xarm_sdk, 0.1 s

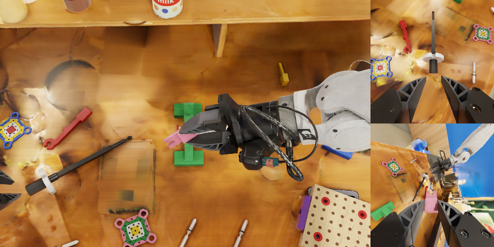R 327 19 240, 6 90 -43, 28 40 87, 25. L 275 397 86, 18 -32 -93, -84 -54 2, 43. Camera 94 39 784, 42 -1 -91, -4 -100 0
right.set_servo_cartesian([326.5, 19.4, 240.4, 116.3, -13.3, 169.5])
right.set_gripper_position(239)
left.set_servo_cartesian([275.4, 396.8, 86.0, 179.0, -21.4, -57.2])
left.set_gripper_position(402)

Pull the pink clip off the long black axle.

right.set_servo_cartesian([320.7, 20.7, 226.5, 117.4, -17.7, 167.2])
right.set_gripper_position(5)
left.set_servo_cartesian([275.4, 396.8, 86.1, 179.0, -21.4, -57.2])
left.set_gripper_position(404)
